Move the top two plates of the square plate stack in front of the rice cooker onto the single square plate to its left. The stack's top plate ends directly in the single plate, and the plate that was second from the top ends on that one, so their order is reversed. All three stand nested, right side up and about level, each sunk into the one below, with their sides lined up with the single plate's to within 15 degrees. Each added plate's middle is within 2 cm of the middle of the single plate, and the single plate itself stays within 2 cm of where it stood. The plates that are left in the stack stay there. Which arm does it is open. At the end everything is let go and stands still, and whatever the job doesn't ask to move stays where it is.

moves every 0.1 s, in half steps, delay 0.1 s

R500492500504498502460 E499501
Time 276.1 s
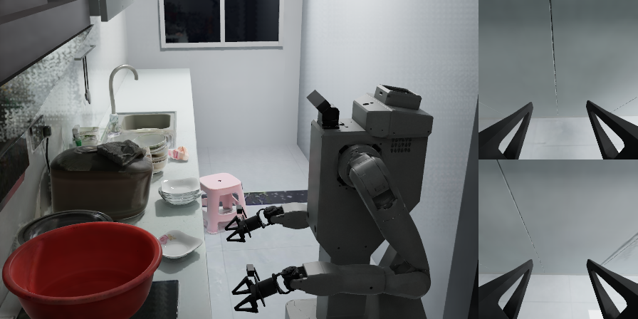C520 R483777763408537490489499599089e642763774 L493776639407537492492501600089e650764658 E500542

R506490503510494501460
R508476505516490504460
R510464505520488506460
R510454503525484509476
R512450501531480509492
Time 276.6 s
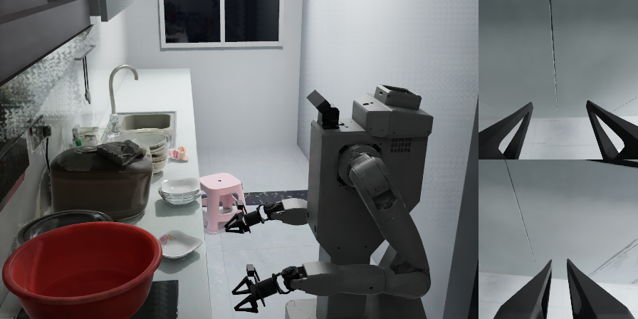C520 R482769764406534489484488598019e641762781 L493776639407537492492501600089e650764657 E500542

R514446503533480509500
R512444505533480509500
R512444505533480509500
R512444505533480509500
R511444507533480509500
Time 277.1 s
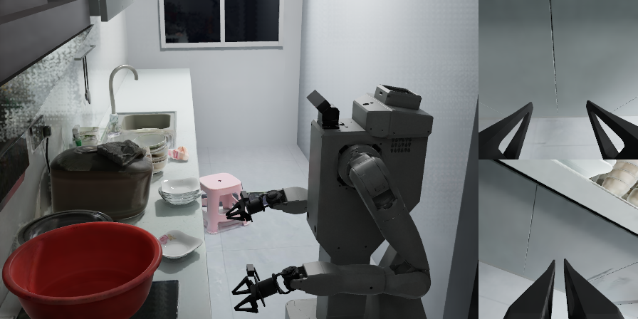C520 R484752764406527481470457585014e638757803 L493776639407537492492501600089e650764657 E500542

R511444507533480509500
R511444507533480509500
R512444505533480509500
R512444505533480509500
R510444503533478511500
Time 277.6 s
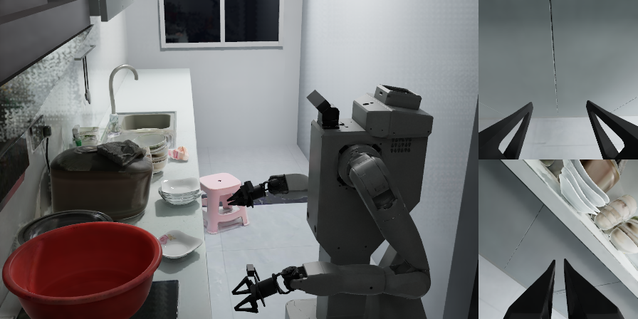C520 R485738766407525474464435567014e634748822 L493776639407537492492501600089e650764657 E500542

R510442503535478512500
R510446503535480510500
R508448501533480509500
R504450500533478509500
R496454500533478509500
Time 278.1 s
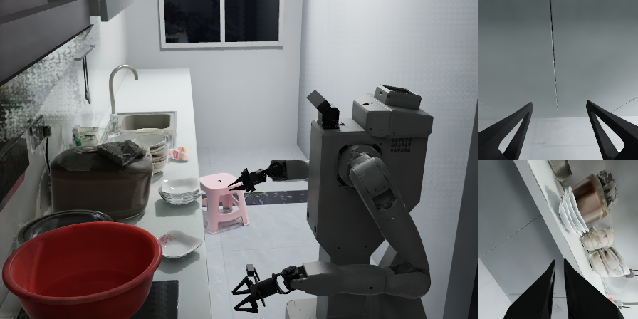C520 R486722767410524465463416539014e626736840 L493776639407537492492501600089e650764657 E500542

R490458501533480511500e461456548
R478458500533480511500e449458545
R468456503531480511500
R447458503531482511500
R435462504531484511500
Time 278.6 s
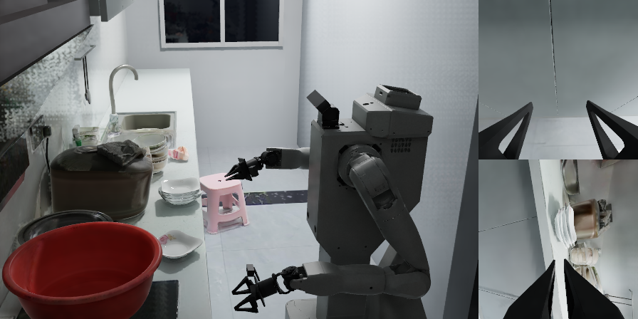C520 R481711767414526456467406508014e614724852 L493776639407537492492501600089e650764657 E500542

R452478501523488506500
R454482501521488508500
R452490501520488506500
R449492503520490504500
R465486505512494505500
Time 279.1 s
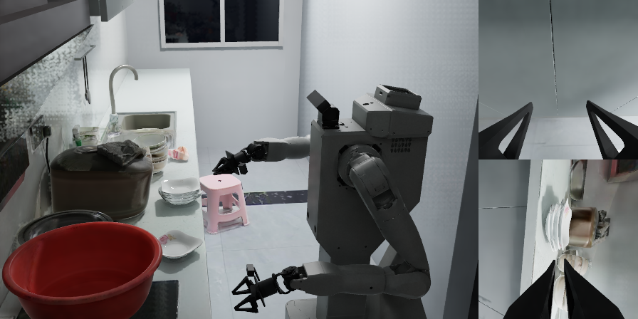C520 R467706768418530452474405485014e597711861 L493776639407537492492501600089e650764657 E500542

R474488501510494505500
R476498500510494503500
R476502502510494501500
R478494502508496503500
R484494500506496503500
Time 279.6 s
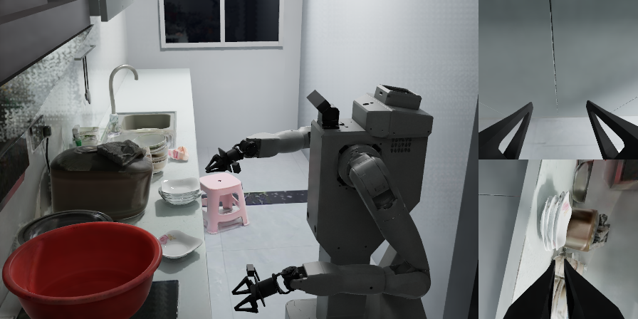C520 R461702768419530450479405477014e589702864 L493776639407537492492501600089e650764657 E500542

R490500501
R490502501504498500500
R488504501
R488502501506498501500
R490500501
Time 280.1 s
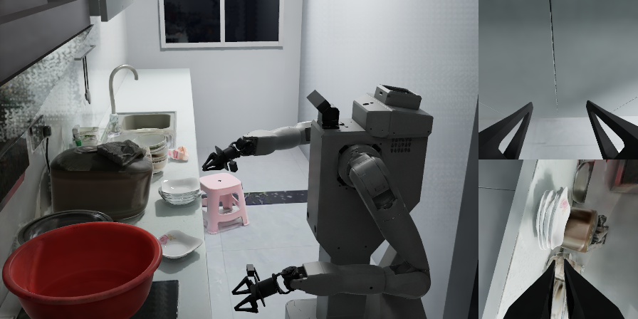C520 R458701768419531450480406473014e585698865 L493776639407537492492501600089e650764657 E500542

R494502499
R498506500
R500506502
R500506502
R500508502
R500506502
R500504500
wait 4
R500502500e502498500
R498506498e498486504
R496510498500498500500e493468507
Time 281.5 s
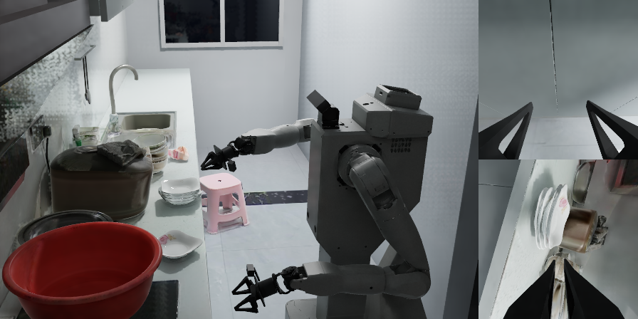C520 R457701767419531449481406472014e583693866 L493776639407537492492501600089e650764657 E500542

R494516497e487450511
R494524495e481442510
R493522493e477438508
R491520493e473438505
R493522493e476444504
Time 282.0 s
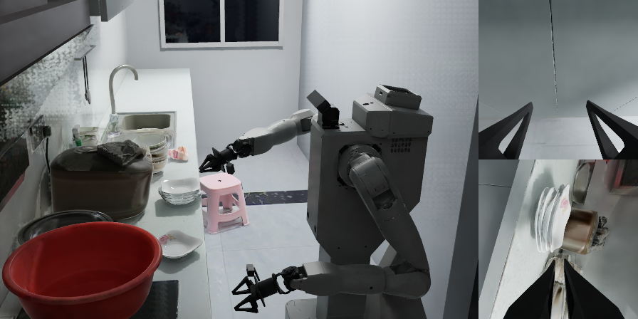C520 R455704766420530448482406473014e579682868 L493776639407537492492501600089e650764657 E500542

R494516495e480456502
R496506498e488472501
R500510498e496490500
R502512500
R502510502
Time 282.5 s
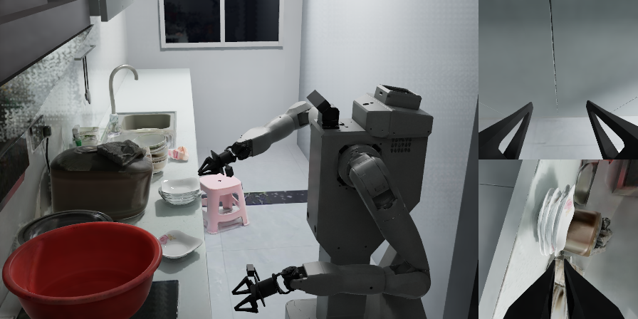C520 R454706765420531449482406472014e576675868 L493776639407537492492501600089e650764657 E500542

R502506502
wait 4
R498500500e496496500
R494502497e488482499
R488506495e478464498
R485510492e464446494
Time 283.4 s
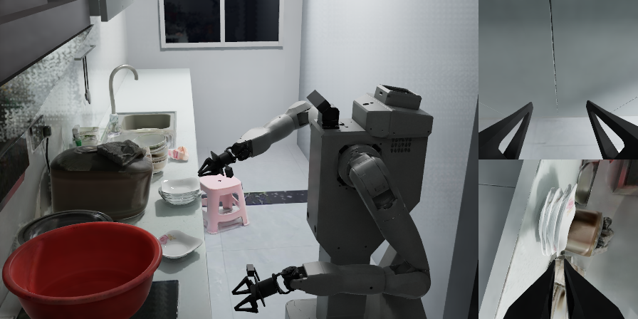C520 R454707765420531449481406473014e574672868 L493776639407537492492501600089e650764657 E500542

R483512488e457436490
R481512486e453434487
R478508484e451438483
R481512484e454446481
R487514487e463458484
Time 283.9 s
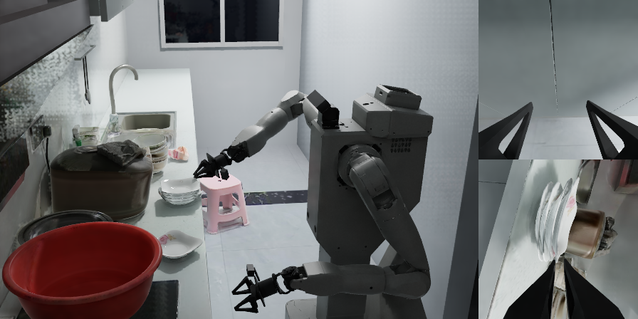C520 R449709763420531449481406473014e566660866 L493776639407537492492501600089e650764657 E500542

R493506489e475472489
R496504496e488486495
hold
hold
hold
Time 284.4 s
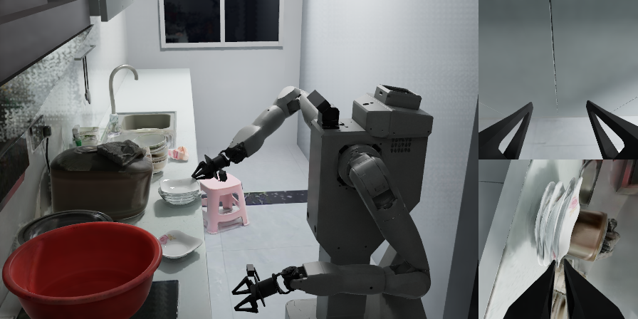C520 R448709761420532449481406472014e561655864 L493776639407537492492501600089e650764657 E500542

hold
R498500500500500500485
R498500500500500500485
R500498500500500500495
R500500500500500500495
R500500500500500500495
R500484500
R500466500
R500446496
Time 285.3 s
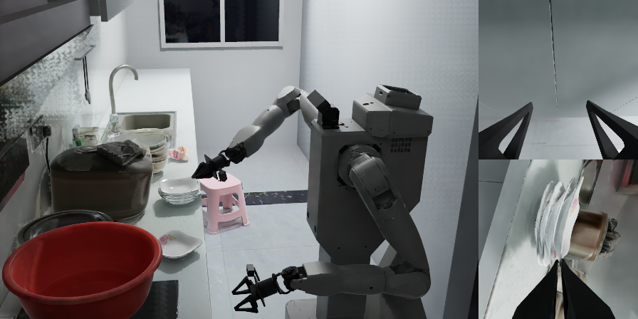C520 R448709761420533449480406471005e561654864 L493776639407537492492501600089e650764657 E500542

R499426492
R502424462497492506495
R504434436497484508495
R505464448499486506495
R507484444500486504495
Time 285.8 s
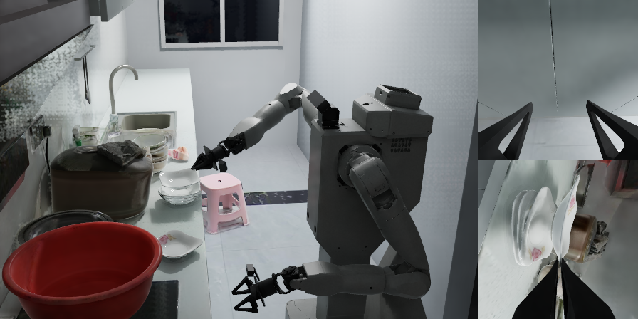C520 R449696754423532445483406470005e560649862 L493776639407537492492501600089e650764657 E500542

R508494437498486500495
R512496421500484500495
R510490415500482502495
R508486416500482504495
R508490418500482504495
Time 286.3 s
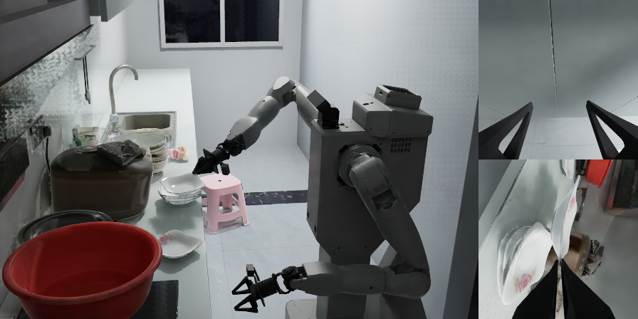C520 R451697739430533437484406468005e550641856 L493776639407537492492501600089e650764657 E500542

R505496450500488502495
R501494450500488502495e462460462
R498490438498486502495e453452451
R498488417500482504495
R504486438500486504495
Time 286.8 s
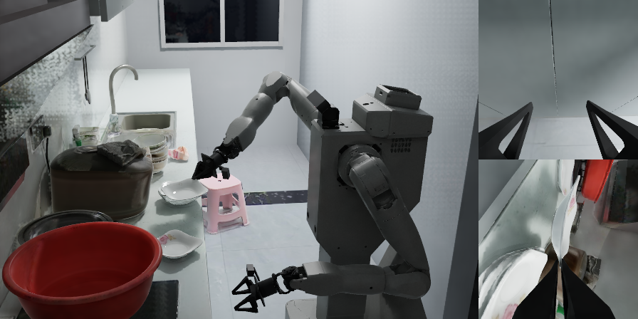C520 R452696722439533428489407466005e538631845 L493776639407537492492501600089e650764657 E500542

R501492446500488502495
R494494439498488500495e457460443
R490490421498486502495e445450424
R498492440500488502495e464456440
R496490441500488504495
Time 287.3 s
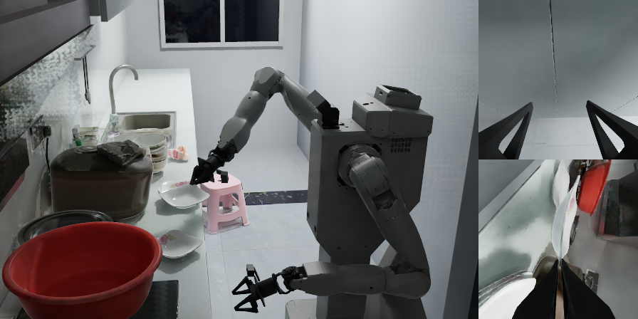C520 R451697708446534423492407465005e528624832 L493776639407537492492501600089e650764657 E500542

R488488435498488504495
R484486422498486504495e456468423
R493490445498488502495e472462435
R495498445500488500495
R485488434498488502495
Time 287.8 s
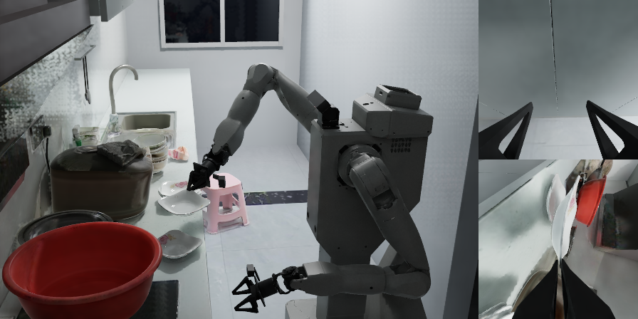C520 R450697695454534418495407464005e520617818 L493776639407537492492501600089e651764657 E500542

R480486422498486504495e464476418
R492490445498490502495e479468430
R494494443500488502495
R487486432498486502495
R478482421496486504495e474484417
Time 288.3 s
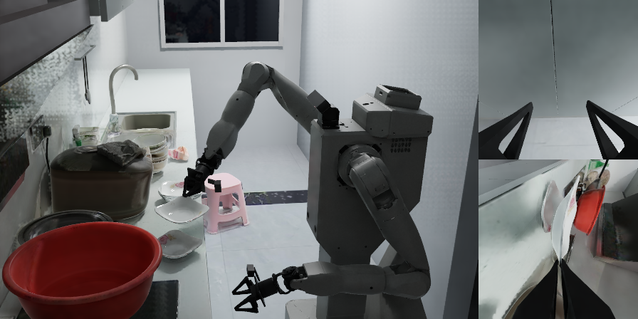C520 R445696681461534414499407464005e514613803 L493776639407537492492501600089e651764658 E500542

R491490447498490502495e487474428
R496496443500490502495
R490488437498488502495
R483484434496488502495e485490426
R491490451496492502495e495480429
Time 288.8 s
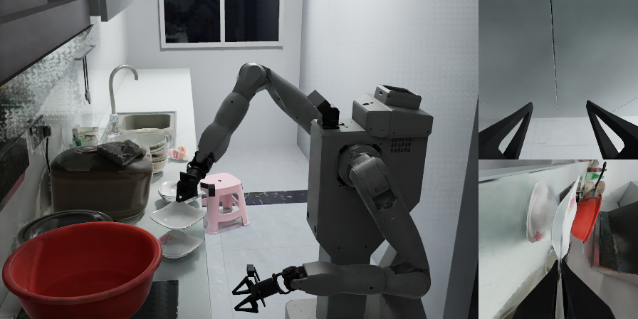C520 R443696669468533411502407464005e509612790 L493776639407537492492501600089e651764658 E500542

R496500457500492502495
R496502463498492502495
R491500471496496502495e497494451
R494502475e501486448
R502504476500496500495
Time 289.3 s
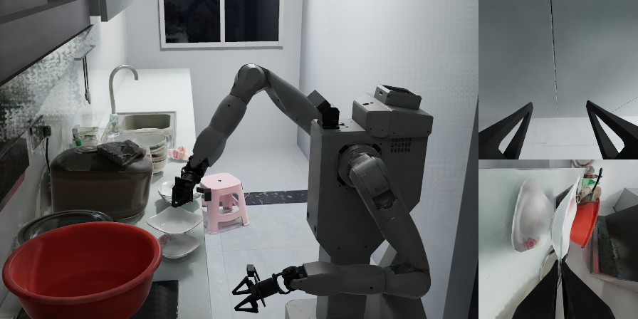C520 R441698662472533410503406465005e508611778 L493776639407537492492501600089e651764658 E500542

R504494480
R495494491e505488470
R496506500e506486464
R500510496
R505498488
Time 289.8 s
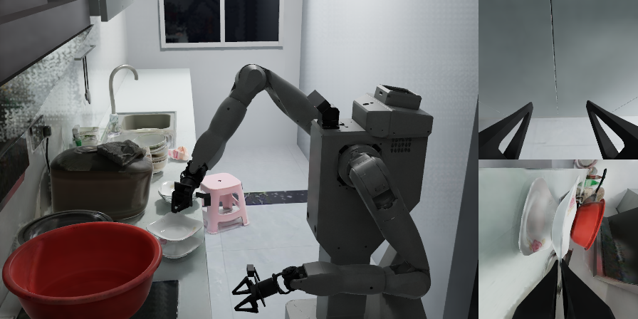C520 R441703660473534410504407463005e508609769 L493776639407537492492501600089e651764657 E500542

R501488492e506492482
R499490494e506492484
R501488492
R499484494
R498484496
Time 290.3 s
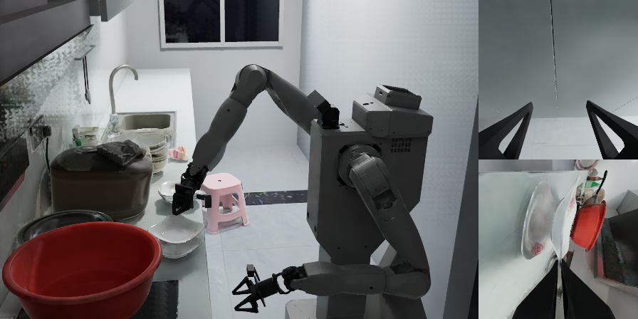C520 R442703659474534410504407464005e508608766 L493776639407537492492501600089e651764657 E500542

R498486496
R498490498
R498496500
hold
hold
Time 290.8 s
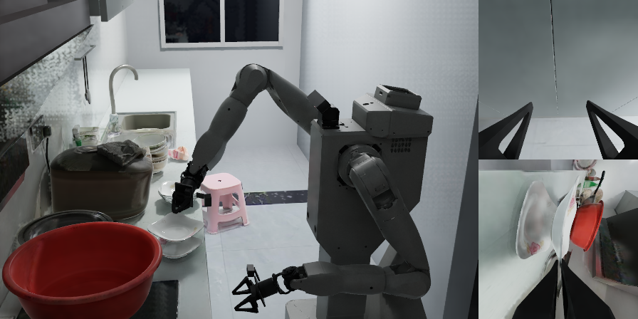C520 R441701659473532409504406465005e508608766 L493776639407537492492501600089e651764657 E500542

hold
R500518504498502500495
R501534508498504500495
R501548512498506500495e490514479
R503552514498506498495e490514475
R507550509
R510538499
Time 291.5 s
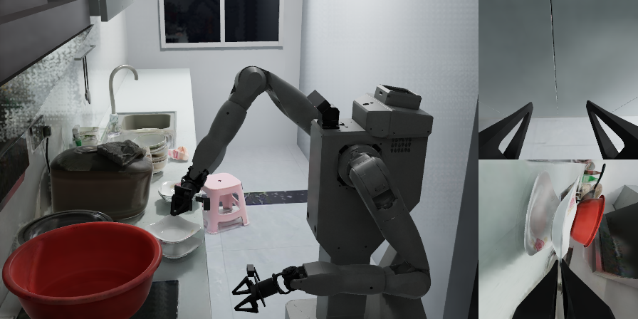C520 R440707661470529409503405468005e507610764 L493776639407537492492501600089e651764657 E500542

R508530499
R502522502
R500516502
R500520502e498504484
R502522500e498506482
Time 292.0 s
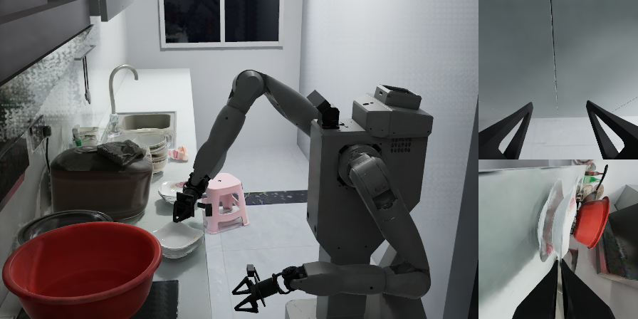C520 R441711662470529409503405469005e505613763 L493776639407537492492501600089e651764657 E500542

R504524498
R504522498
R502514500
R500510500
R500506500
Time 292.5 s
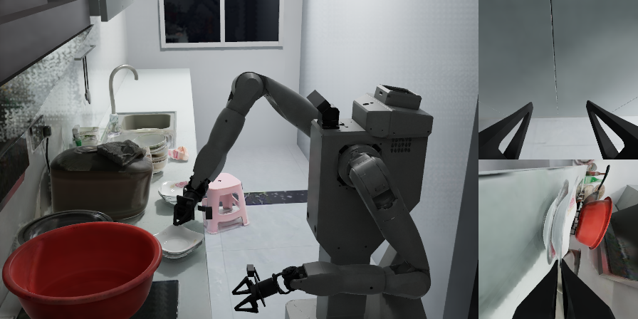C520 R441714661470530409502405468005e505614761 L493776639407537492492501600089e651764657 E500542

R500506502
R502508502
R502508500
R502506500
R502504500
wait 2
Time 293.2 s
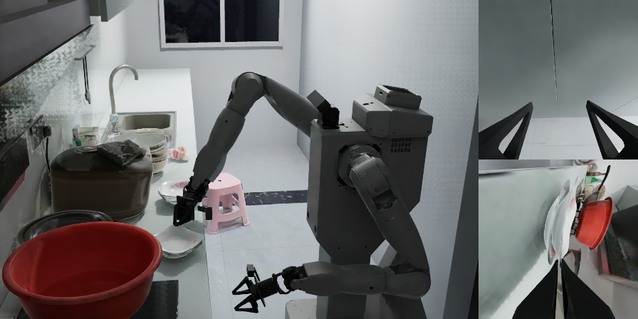C520 R441715661470530409502405468005e505614761 L493776639407537492492501600089e651764657 E500542

R500502500500502500514
R500502500500502500511
R502502500500500498509
R502504500
R502506500
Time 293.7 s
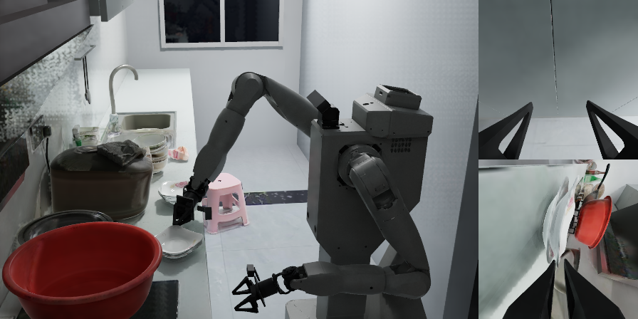C520 R441714661469529409503405469015e505614761 L493776639407537492492501600089e651764657 E500542

R502504500
R505504513
R508504525
R510496539
R511490547
R512482562
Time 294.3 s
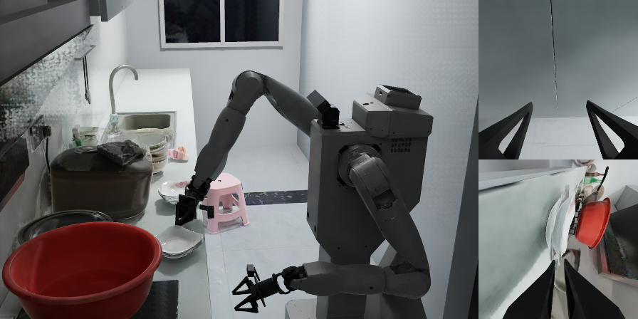C520 R443714666470529409502405469015e506611765 L493776639407537492492501600089e651764657 E500542

R515476568500504502500
R517476574500510500500
R514474576502514500500e529472573
R513476566500512500500e525478573
R509476571500514500500
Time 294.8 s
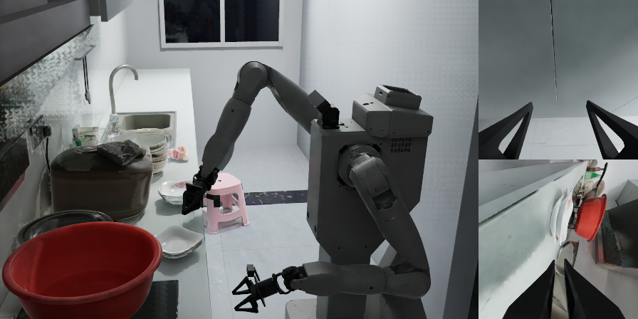C520 R447709681465530411500405468015e511605775 L493776639407537492492501600089e651764658 E500542

R511476571500514500500
R515476574500514500500
R507480549500510502500e524492559
R507482551500510502500e525494567
R512480562500512500500
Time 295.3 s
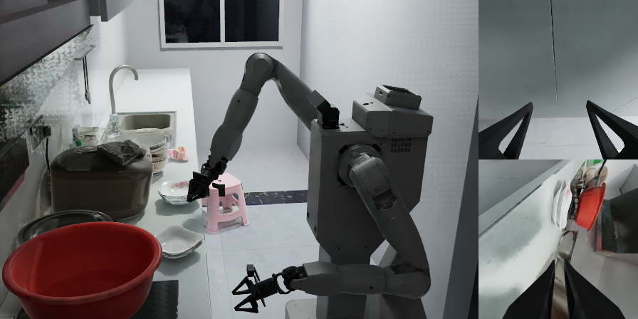C520 R450703696455529415498405469015e519599790 L493776639407537492492501600089e651764657 E500542

R518482576500516498500
R509482553502510500500
R507480549500510502500e532496558
R512484560500512500500e538498566
R516486578498516500500
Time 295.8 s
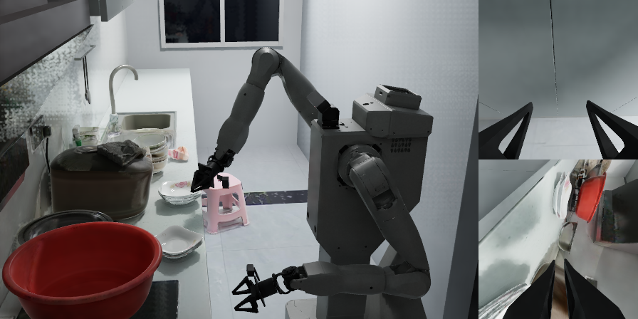C520 R453700709449530420495405468015e526597800 L493776639407537492492501600089e651764657 E500542

R506490557500512500500
R507488547500510502500
R512490556502510500500
R516492578502514500500e550498561
R507492555500512500500e537504550
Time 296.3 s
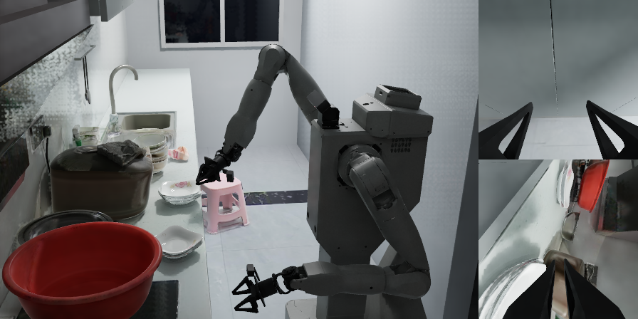C520 R456699727440532427490406467015e535595812 L493776639407537492492501600089e651764657 E500542

R507494551498512500500
R510502561500512500500
R514504578502516500500
R507498551500512500500
R508496545500508502500e531506535
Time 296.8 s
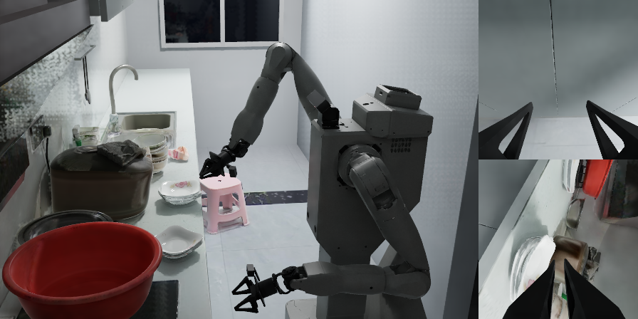C520 R458699740433532434486406468015e543595821 L493776639407537492492501600089e651764657 E500542

R508504557500510502500e534510542
R510510577500516500500
R507506553498512500500
R508502545500510500500
R509504555500512500500
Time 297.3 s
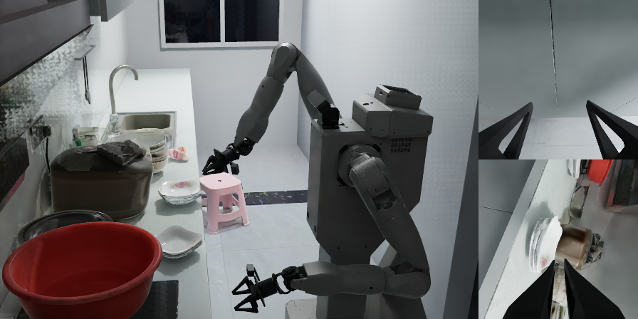C520 R460700754427532440484406470015e551596829 L493776639407537492492501600089e650764657 E500542

R509508567500514500500e537508532
R507504547500510500500e529512531
R503506534500506500500
R499512530500506500500
R499514528500506500500
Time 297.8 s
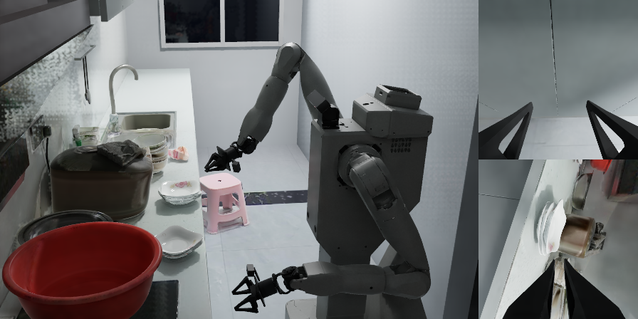C520 R462702765422532446481406471015e557597834 L493776639407537492492501600089e651764657 E500542

R499514528500506500500
R498510522
R495510512
R494514503e494520516
R492516499e492524517
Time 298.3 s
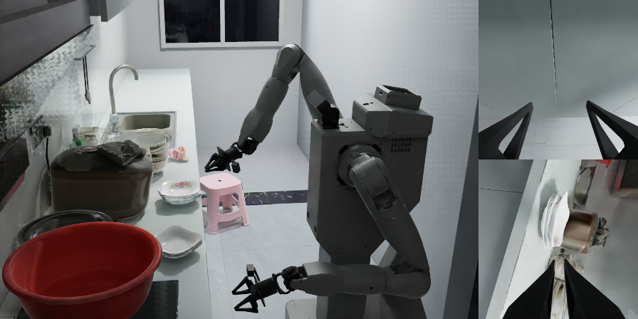C520 R461703769421531448482406472015e557599835 L493776639407537492492501600089e651764657 E500542

R492520499
R494518501
R498512502
R500506502
R500504502
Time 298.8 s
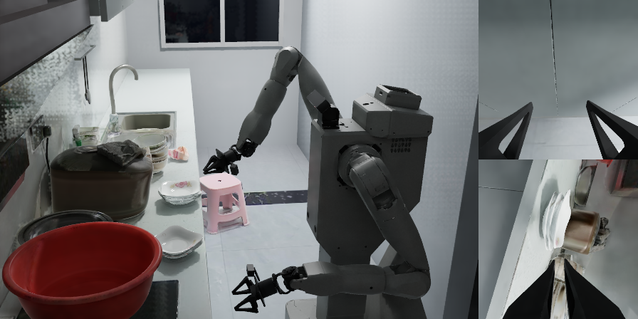C520 R460706769420531448481406472015e555603838 L493776639407537492492501600089e651764657 E500542

R500504502
R500504502
R500504502
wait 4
R498504498500502500500e499508506
R495508489500504500500e496524518
R494514481500506500500e495546534
R492518477498508500500e496562544
R492518481498510500500e497568546
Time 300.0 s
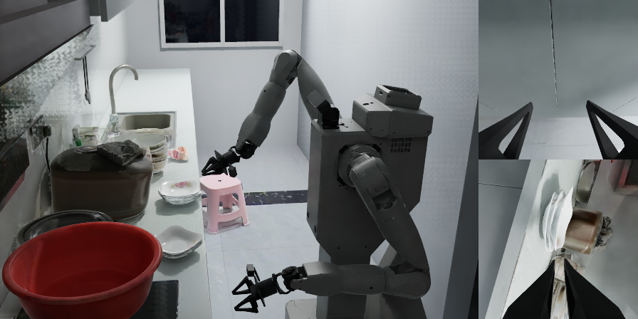C520 R457707766418531452481406471015e554608842 L493776639407537492492501600089e651764657 E500542

R493514487498510500500e500562540
R497508494496508500500e501542526
R500504496e501520512
R502504496
R502500496
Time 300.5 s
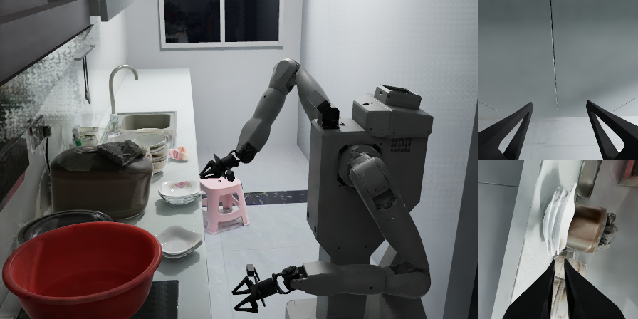C520 R456709765416531456480406473015e554618848 L493776639407537492492501600089e651764657 E500542

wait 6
R494502497e496502498
R485506490e484512498
R472512483e472524499
R465520484e466532499
R469526489e470534501
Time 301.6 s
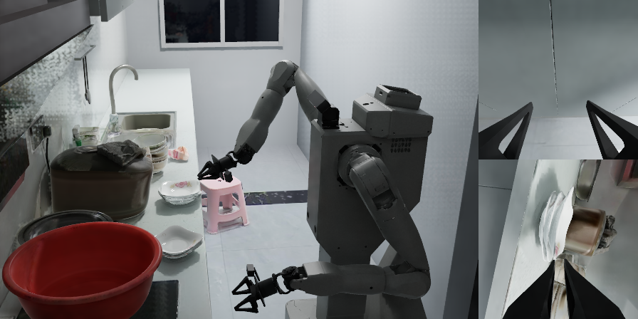C520 R452710760416530455480406474015e550620848 L493776639407537492492501600089e651764657 E500542

R480522494e478526502
R492514499e490514501
R498508504
R500506504
R500506504
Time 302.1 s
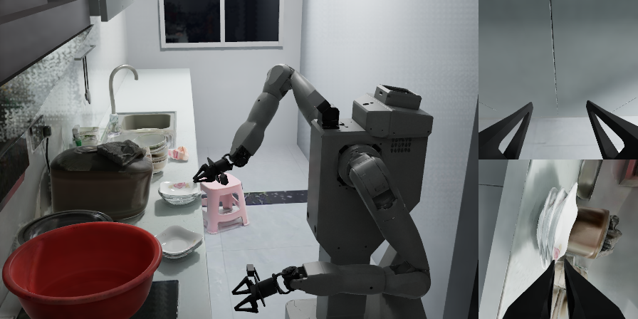C520 R449711759416530455480405474015e547624848 L493776639407537492492501600089e651764657 E500542

R500506504
R500506504
R500506502
R500506502
R500504502
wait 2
R510496505
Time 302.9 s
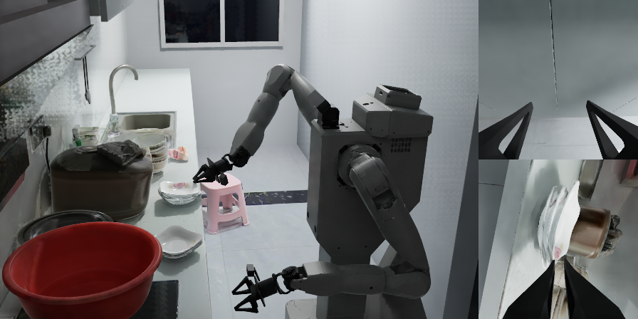C520 R449712759416530455480406474015e548624848 L493776639407537492492501600089e651764657 E500542

R521490510
R530486517
R533482513
R529474509
R522468504
